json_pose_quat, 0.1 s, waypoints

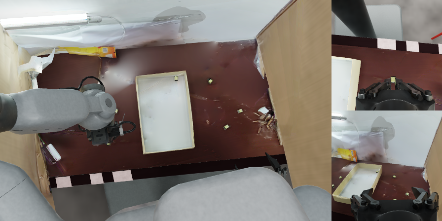R 125 -219 222, 85 13 -51, 14 -99 -2, 89. L 278 158 83, -21 4 -98, 5 100 3, 10. Camera 123 16 1340, 16 -4 -99, -23 -97 0
{"right": {"position": [0.125, -0.219, 0.222], "rotation": [0.044, -0.866, -0.053, -0.495], "gripper": 0.089}, "left": {"position": [0.278, 0.158, 0.083], "rotation": [0.106, -0.021, -0.994, -0.019], "gripper": 0.010}}

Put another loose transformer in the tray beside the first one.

{"right": {"rotation": [0.043, -0.867, -0.053, -0.494]}, "left": {"position": [0.280, 0.153, 0.088], "rotation": [0.100, 0.019, -0.995, -0.019], "gripper": 0.004}}
